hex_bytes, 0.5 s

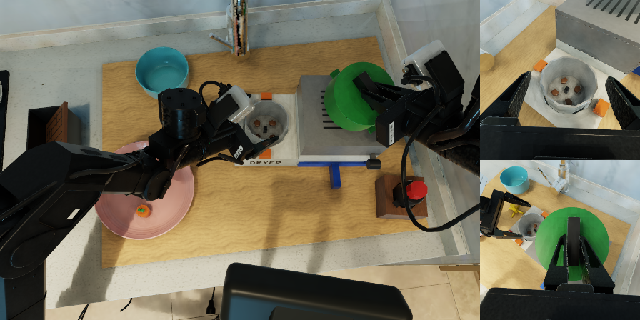R 199 464 249, -47 52 71, 83 -1 56, 14. L 34 592 265, 77 39 50, 55 0 -84, 92. Camera 702, 0 95 30, 100 0 0

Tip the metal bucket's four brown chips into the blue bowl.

800800800800800800FFF7F97F781180080080000E
